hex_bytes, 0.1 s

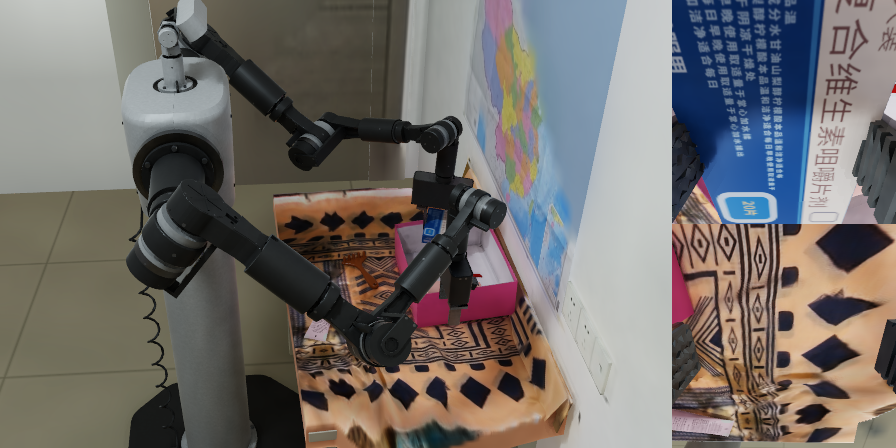R 246 1128 1329, 0 100 0, 11 0 -99, 80. L 260 1160 1689, -4 100 2, 97 4 -23, 56. Camera 1310, 0 56 83, 100 0 0

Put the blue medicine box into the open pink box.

80080080080080080000080F81290D7F48117CB59D
